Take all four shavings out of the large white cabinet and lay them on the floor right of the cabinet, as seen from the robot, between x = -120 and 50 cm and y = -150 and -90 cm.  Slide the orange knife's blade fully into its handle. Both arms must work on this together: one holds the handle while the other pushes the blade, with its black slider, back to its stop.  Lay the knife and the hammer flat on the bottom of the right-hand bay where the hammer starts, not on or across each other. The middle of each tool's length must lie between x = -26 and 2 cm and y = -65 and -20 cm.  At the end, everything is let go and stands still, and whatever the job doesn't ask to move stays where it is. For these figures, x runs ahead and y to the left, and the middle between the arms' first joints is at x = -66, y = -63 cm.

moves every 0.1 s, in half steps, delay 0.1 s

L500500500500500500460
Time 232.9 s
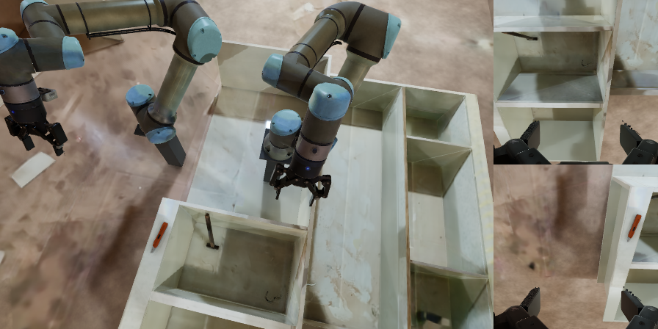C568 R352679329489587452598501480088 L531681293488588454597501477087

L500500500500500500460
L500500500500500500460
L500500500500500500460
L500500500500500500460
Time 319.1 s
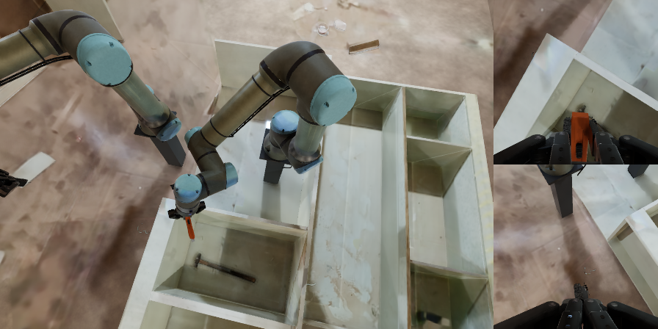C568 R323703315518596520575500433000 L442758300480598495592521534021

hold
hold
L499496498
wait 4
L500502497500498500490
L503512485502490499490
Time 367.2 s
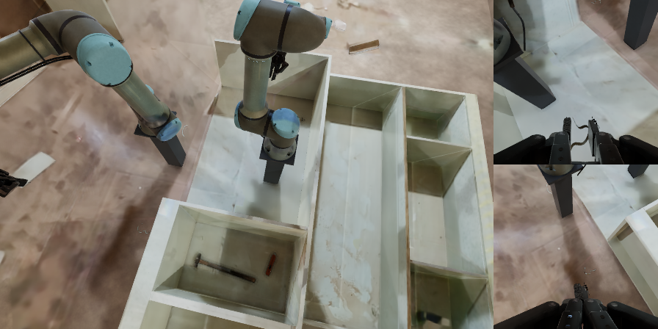C568 R323703315518596520575500433000 L523766470479585451428521566021

L308584418489454515490
L328578401487456513490
L353568393488460510490
L378560391490464506490
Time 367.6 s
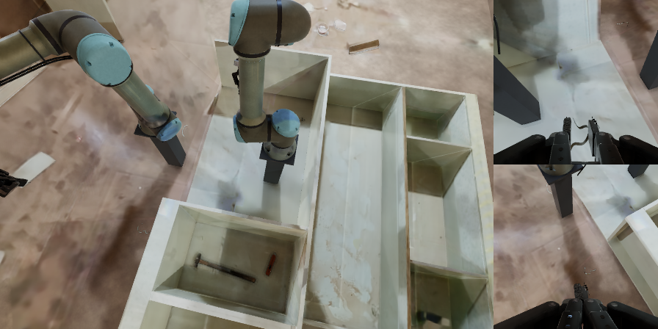C568 R323703315518596520575500433000 L490781456488579440410517541021

L404550398491470505490
L427540410493474504490
L451528432493480504490
L471518456496488501490
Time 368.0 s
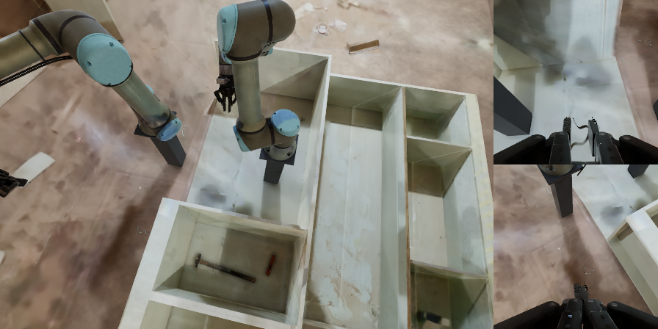C568 R323703315518596520575500433000 L473790438498576435404516522021

L489508481
L496502495
hold
hold
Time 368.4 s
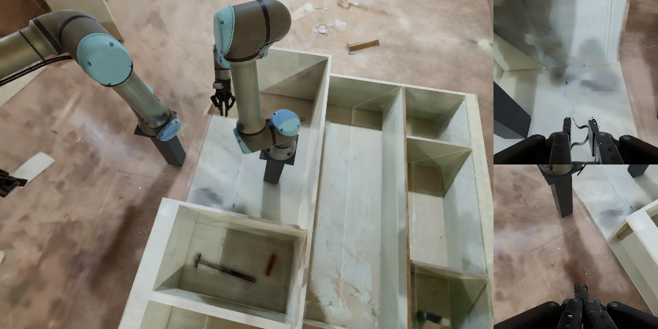C568 R323703315518596520575500433000 L470791434500575433403516518021

hold
L497504505
L484510524500502500490
L461522551501506502490
L441536579504508502490
L422554600507510502490
L405570617507510502490
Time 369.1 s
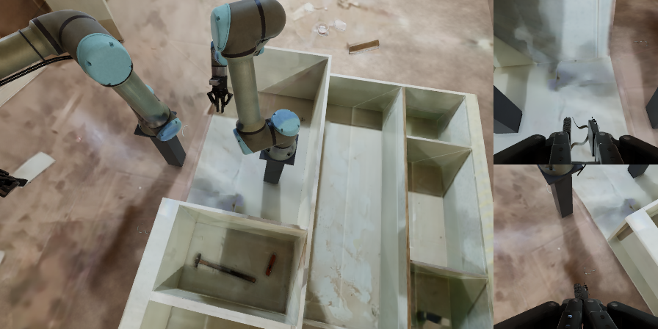C568 R323703315518596520575500433000 L463796444497576435404515522021

L388588628505512503490
L375604631505514503490
L365622626505516503490
L357640620507516505490
